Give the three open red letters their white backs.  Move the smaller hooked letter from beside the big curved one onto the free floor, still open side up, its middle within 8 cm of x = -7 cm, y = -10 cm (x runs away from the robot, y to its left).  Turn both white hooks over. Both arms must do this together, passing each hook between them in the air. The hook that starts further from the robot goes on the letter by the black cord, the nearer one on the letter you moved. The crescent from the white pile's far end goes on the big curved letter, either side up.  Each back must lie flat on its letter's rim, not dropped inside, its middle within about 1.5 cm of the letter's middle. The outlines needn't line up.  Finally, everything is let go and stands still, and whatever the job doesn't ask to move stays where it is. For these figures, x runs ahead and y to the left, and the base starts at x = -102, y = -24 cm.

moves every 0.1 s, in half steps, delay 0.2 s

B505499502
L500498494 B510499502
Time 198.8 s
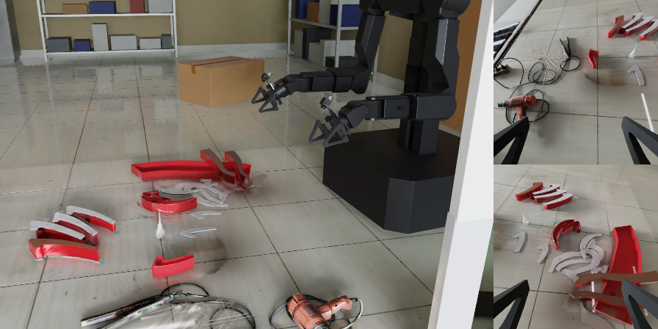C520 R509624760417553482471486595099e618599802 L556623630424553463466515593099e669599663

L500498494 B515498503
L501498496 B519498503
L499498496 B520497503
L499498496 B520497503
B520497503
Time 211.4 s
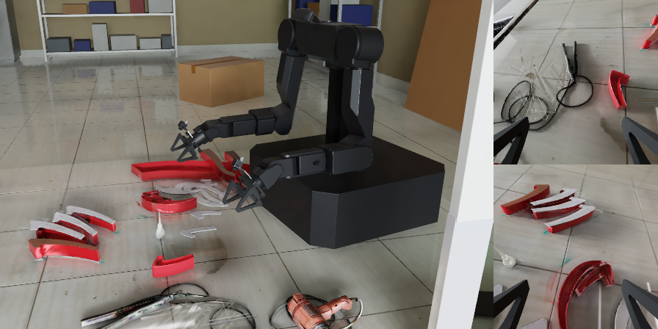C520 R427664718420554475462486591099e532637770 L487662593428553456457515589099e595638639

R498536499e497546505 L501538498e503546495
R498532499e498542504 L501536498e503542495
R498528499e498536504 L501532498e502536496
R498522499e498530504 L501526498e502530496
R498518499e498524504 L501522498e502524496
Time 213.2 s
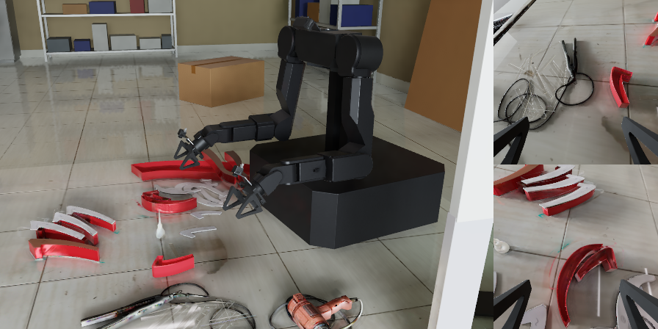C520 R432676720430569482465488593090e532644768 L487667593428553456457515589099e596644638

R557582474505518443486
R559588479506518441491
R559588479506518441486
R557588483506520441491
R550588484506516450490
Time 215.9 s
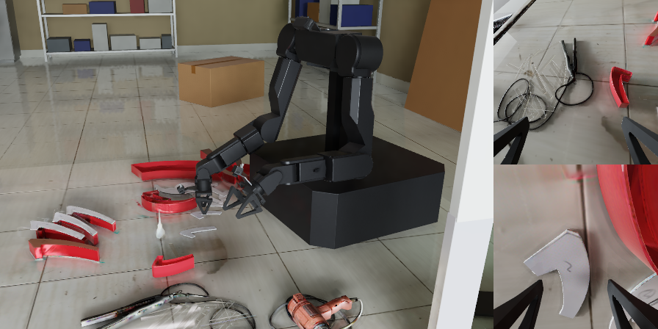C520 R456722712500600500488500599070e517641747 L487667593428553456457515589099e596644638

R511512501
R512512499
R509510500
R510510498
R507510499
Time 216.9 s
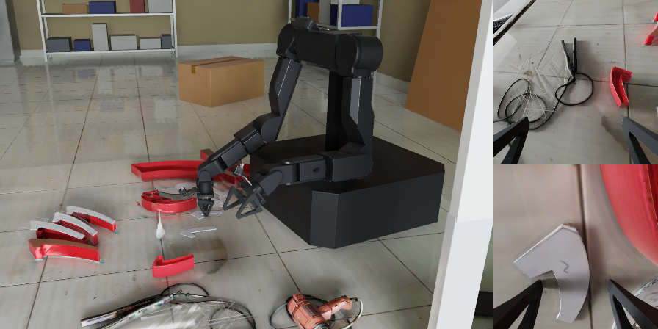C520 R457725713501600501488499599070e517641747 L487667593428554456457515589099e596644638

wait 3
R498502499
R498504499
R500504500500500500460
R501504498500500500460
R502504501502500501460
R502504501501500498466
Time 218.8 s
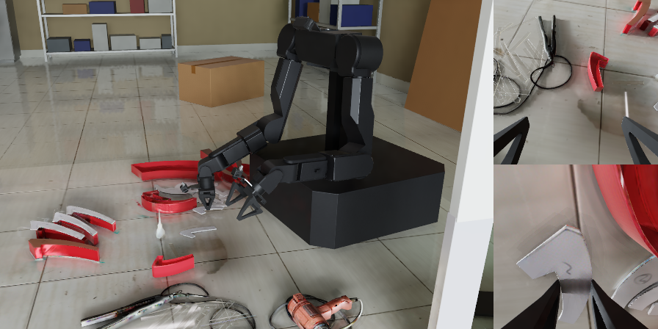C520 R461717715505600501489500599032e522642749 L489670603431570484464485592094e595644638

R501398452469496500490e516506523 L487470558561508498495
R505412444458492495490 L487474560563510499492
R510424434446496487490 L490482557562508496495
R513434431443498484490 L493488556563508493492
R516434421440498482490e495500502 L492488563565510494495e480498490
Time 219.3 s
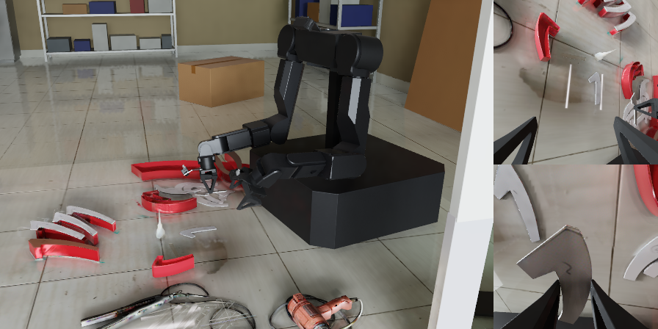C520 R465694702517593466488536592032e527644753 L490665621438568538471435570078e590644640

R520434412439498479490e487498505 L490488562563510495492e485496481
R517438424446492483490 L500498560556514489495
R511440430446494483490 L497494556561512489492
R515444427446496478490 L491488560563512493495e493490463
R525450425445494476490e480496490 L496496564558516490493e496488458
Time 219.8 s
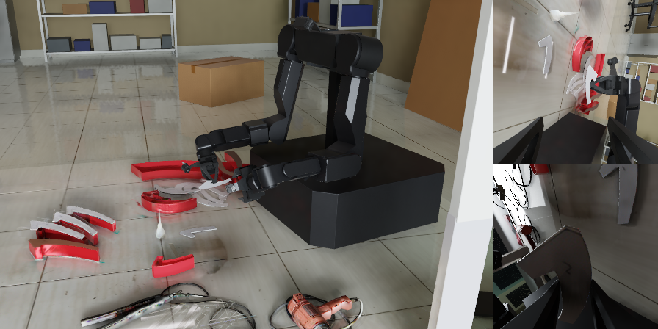C520 R470678682532559426497579561032e526644752 L490661636445539574470408526066e587643638

R526452424444492478490e477494482 L503506553553514486495
R525462430454492480490 L493502556545510490495
R521466437459494480490 L482500565536510495500e479500503
R521470443466496484490e481494480 L473492569522506500500e476500504
R518488462483494490490e478494491 L471500566508506497500
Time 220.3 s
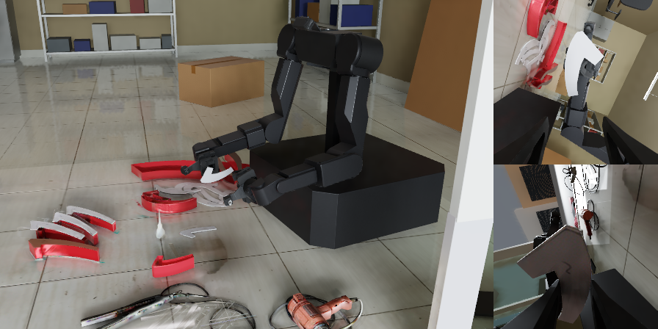C520 R473664666541510409513598516032e521642749 L491660650455502589465408484056e585642634

R515500483493494497490 L477492549505504503500
R504504495 L476490537
Re484496515 L483490521e490496484
Re484496515 L488490512e493494479
R503506504505496504490 L497500501494504499500
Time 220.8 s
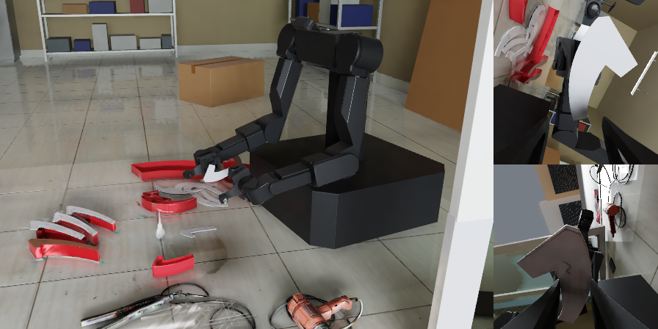C520 R475662661542498409518598506032e519641747 L486659661456497590464409479056e583642636

L494498490
R500496496 L493494497
R500496496 L492490498
R502498496 L496494500
L496496500
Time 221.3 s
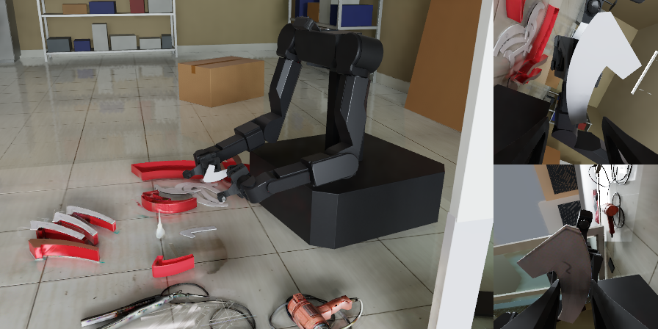C520 R475663661543501410516598509032e517641749 L486660661458500591463409482056e582642634

L497496501
hold
hold
hold
hold
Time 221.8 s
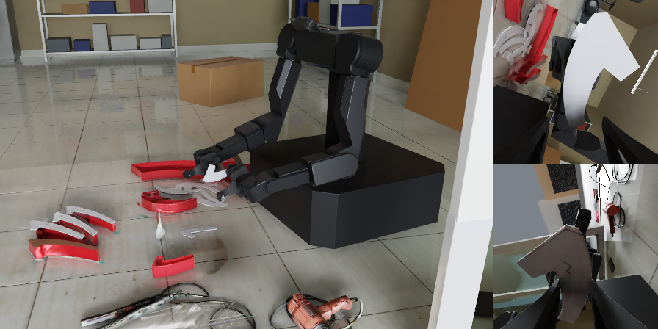C520 R476663661543500410516598508032e517641749 L486659661457500591463409482056e582642633

L499502502
L497502505
Re482494520 L496502513
Re474492525 L495504520e495492473
R503512508505496503490 L493502528503502499493e492490470
R494498499 L503516526495510496493
R498496495e473490518 L498510508
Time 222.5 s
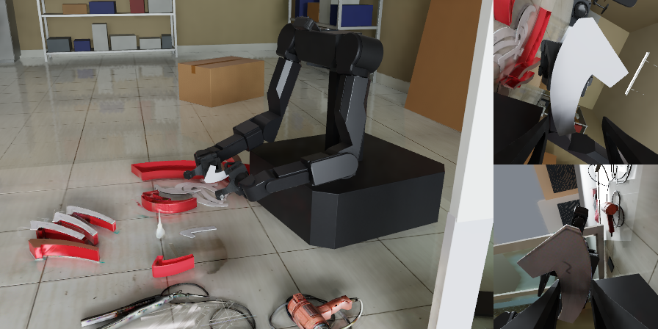C520 R476664662544502410516598510032e514640752 L484658665457497590463409480053e581641632

R498496495e469488523 L497508510
R505510504505494503490 L500510509e496494485
R497504505 L501512507e499494484
L507516499495504496500
L505514494
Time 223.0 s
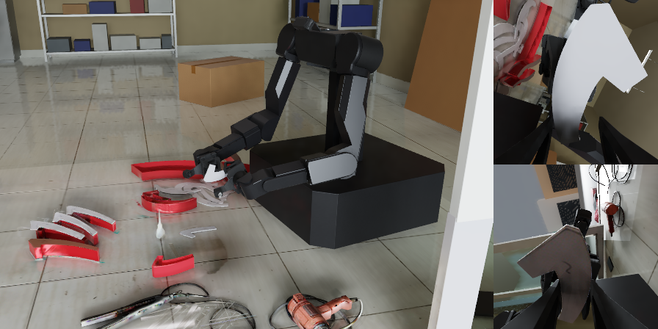C520 R476662661544501410516598508032e512638754 L483658667458496591464409479049e580640630

L504512495
R497504501 L504512497496500498495
L503512499496500498495
L503510499
L502506501
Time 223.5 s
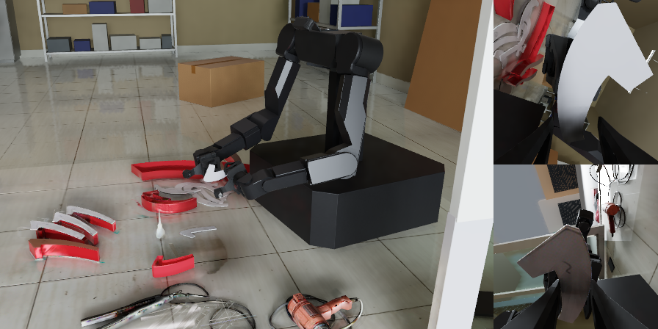C520 R476662661544500410516598508032e511638754 L484659666457498590463409481044e580640629

hold
hold
L500502500500500500460
L500502500500500500460
L500502500500500500472
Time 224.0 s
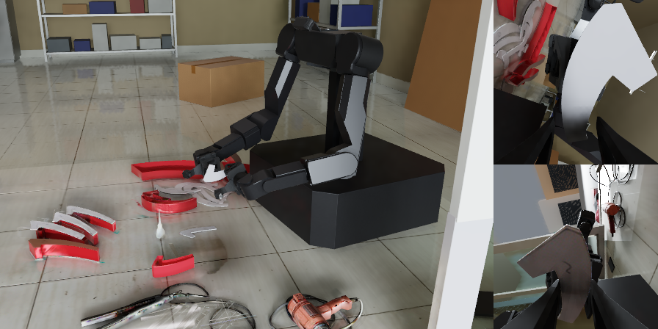C520 R476662661544500410516598508032e511638754 L484659666458499591462409481028e580640629

L500502500500500500477
L500502500500500500477
L500502500500500500477
R500502500500500500518
R500500500500500500518
R500500500500500500516
hold
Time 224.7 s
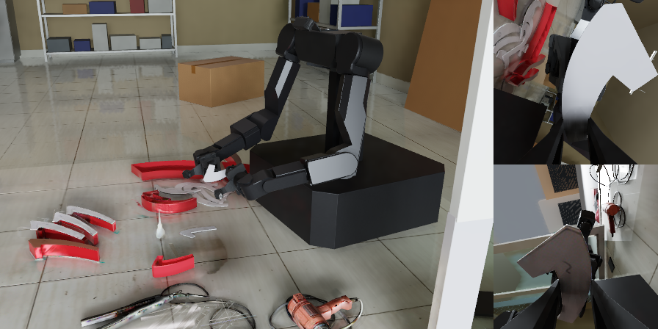C520 R476662661544500410516598508046e511638754 L484659666457499591462409481023e580640629

hold
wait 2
R496500509 L503500493
R491500518 L506500487
R482504547504502502500 L512504470494502499490
R479508567507502503500e480486566 L516506457489502499490e513480451
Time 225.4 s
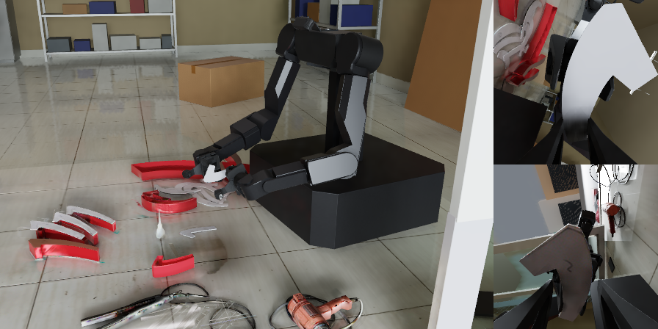C520 R475662662544500410516598508048e510637758 L484660665457499590462409481023e581638626

R475510597514502513505e480478597 L517512442473506496490e508468428
R487530618527498522505 L519516438459512493490
R496526624529500523500 L511510441450514494490
R501526623531500524500 L509512449444516493490
R498522628532500526500e506454616 L509510449443518495490
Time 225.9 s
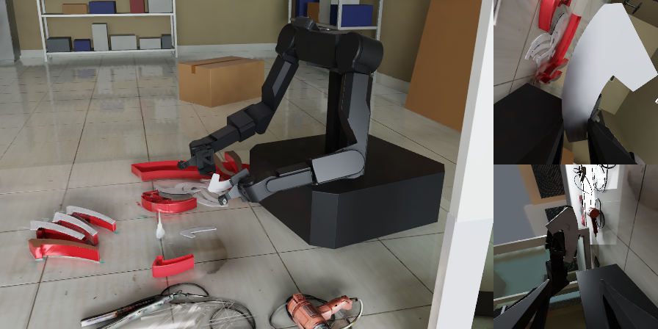C520 R468667687540519410506597524052e507631777 L490666651465528589455411510023e582631613

R496522629532502526500e503446613 L509512449443520495490e478444434
R499524631533498527500 L510514452442518492490e475444441
R504528624533498525500 L513518446438520490490
R504526622531500524500 L511514454444520493490
R499526626533502525500 L509516458444520491490
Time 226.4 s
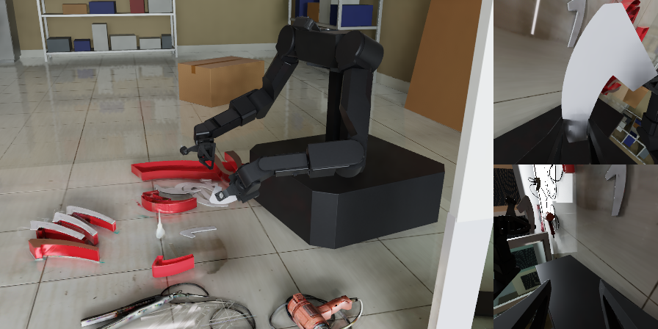C520 R465674720529553421486584552052e509619802 L493674635482576563452437562023e577619599

R493522630533502525500 L510518456444518491490
R492522627532502526500 L511518454444518491490
R492524627530502526500 L512518461452518490490
R496524629532502522500 L511516468458516491490
R492526632533504523500 L506510478470510494490
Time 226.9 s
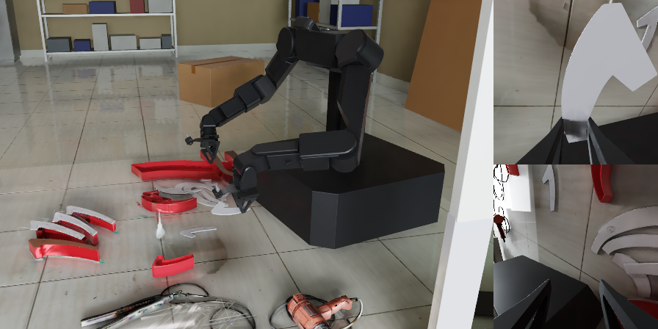C520 R463681753512579440470560574052e514606819 L496680620497599517460483590023e569611594

R491526633533504523500 L503506493484506497490e476482495
R493528634533504523500 L497502501494504499490e483484494
R492530641533504523500e525472526 L496496503
R493532643534506521500e525480521 L498498504
R492532641534510521500 L500500504
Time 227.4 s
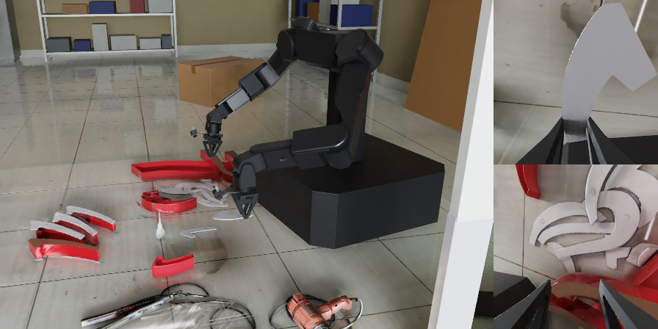C520 R459687786490593466460528587052e519595828 L498682616501600501465500594023e564607593

R492542623530506517500 L500500504
R493550603524504514500 L500500504
R494566568516506508500 L500500504e494490495
R500576529506506501500 Le492488494
R505568503 L496496498
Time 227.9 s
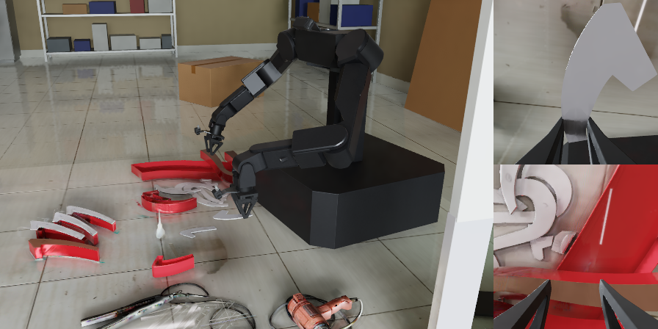C520 R454695814473596489461499592052e521594829 L498682617501600502464498593023e564607592

R509552504
R505528507
R504516502
R509512495
R510512494
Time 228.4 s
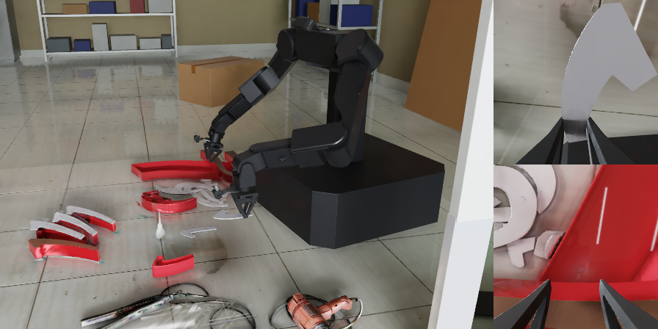C520 R454704815472596490463499593052e519600825 L498681616501600501465499594023e563606592

R509512495
R510512494
R509512495
R505508498
R502504501
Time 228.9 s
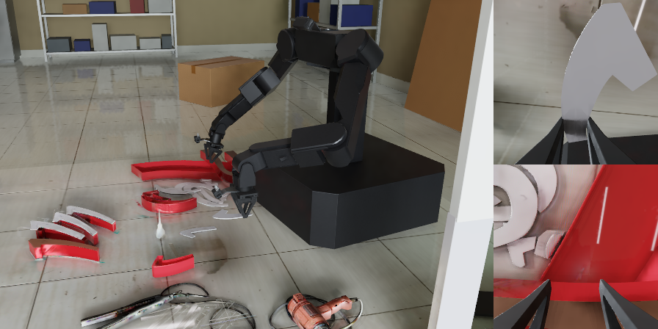C520 R454705814473596489463500593052e519601825 L498681616501600501465499594023e563605592

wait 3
B506499505
B511499511
B516499515
B519499518
B520500519
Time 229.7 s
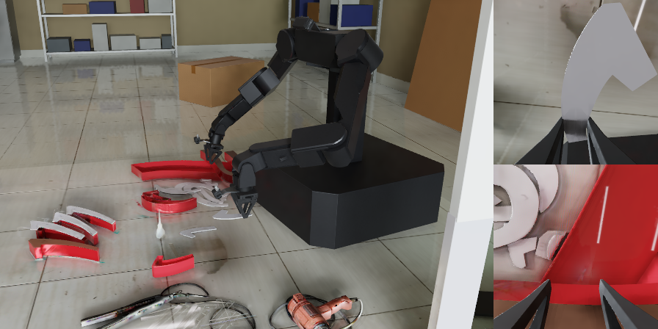C520 R451705811473596489461500592052e515601823 L497681614501600501463499593023e563605590

B520500519
B520501519
B520501518
B520501518
B521501518
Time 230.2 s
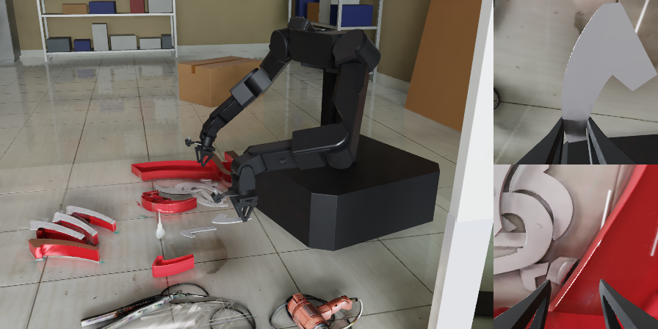C520 R443705803474596488458500591052e506601817 L497681608501600501459499591023e564605587

B521501519
B521501519
B521501519
B520501519
B520501518
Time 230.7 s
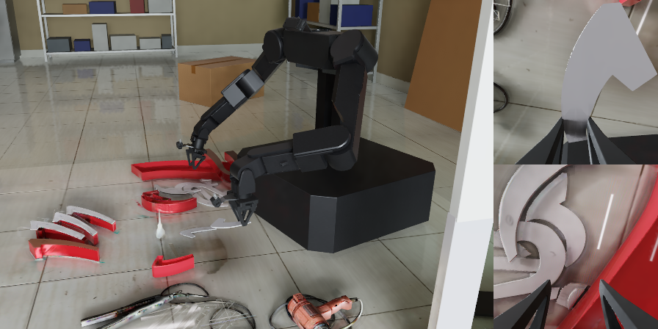C520 R433705793474596487453500589052e496601810 L497681601501600501455499589023e564605583

B520501518
B520501518
B520501519
B520501519
B521501519
